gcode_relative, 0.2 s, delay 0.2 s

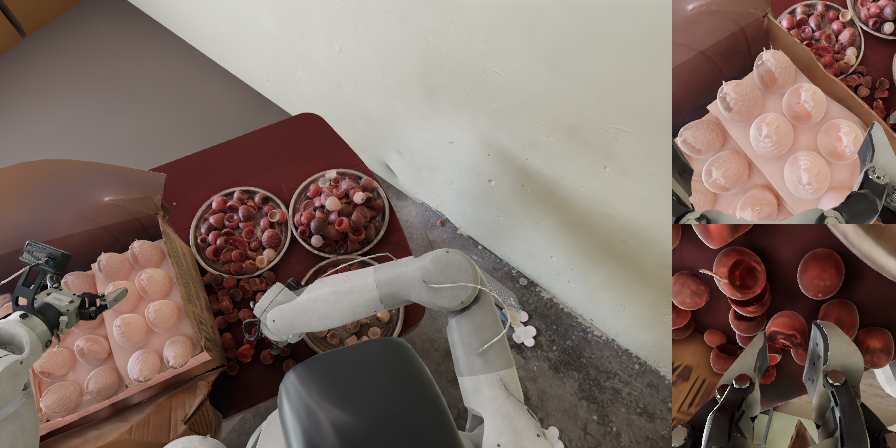R 286 160 42, 4 23 -97, -65 -73 -20, 27. L 360 439 342, 75 -30 -58, -39 -92 -2, 126. Camera 43 17 1169, 42 -3 -91, -9 -100 -1

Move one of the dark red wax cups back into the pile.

T1 G91 G1 X12.5 Y13.8 Z-1.3 A0.0 B1.8 C-1.8 S0.0
